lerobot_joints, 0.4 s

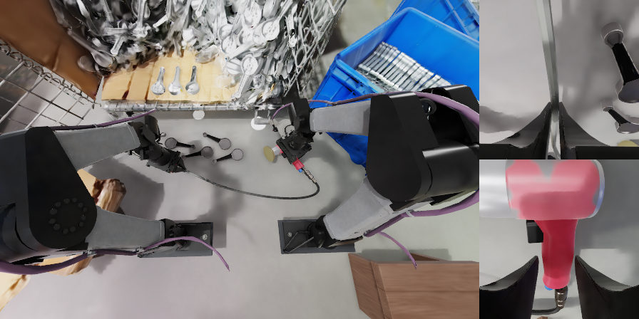R joints 6 112 54 -31 0 -25, 274 -206 44, 3 -1 -100, 53 -85 2, 40. L joints 13 100 47 -37 0 -54, 237 245 70, -1 0 -100, 92 -39 -1, 8. Camera 74 11 641, 32 1 -95, -3 -100 -2
{"right_j1.pos": 6.2, "right_j2.pos": 111.5, "right_j3.pos": 54.2, "right_j4.pos": -31.3, "right_j5.pos": 0.4, "right_j6.pos": -25.3, "right_grip.pos": 46, "left_j1.pos": 12.7, "left_j2.pos": 100.4, "left_j3.pos": 46.5, "left_j4.pos": -36.9, "left_j5.pos": -0.1, "left_j6.pos": -54.3, "left_grip.pos": 9}

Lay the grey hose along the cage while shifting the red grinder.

{"right_j1.pos": 5.5, "right_j2.pos": 115.1, "right_j3.pos": 52.8, "right_j4.pos": -28.8, "right_j5.pos": 0.4, "right_j6.pos": -26.1, "right_grip.pos": 78, "left_j1.pos": 12.7, "left_j2.pos": 100.4, "left_j3.pos": 46.5, "left_j4.pos": -36.9, "left_j5.pos": -0.1, "left_j6.pos": -54.3, "left_grip.pos": 0}
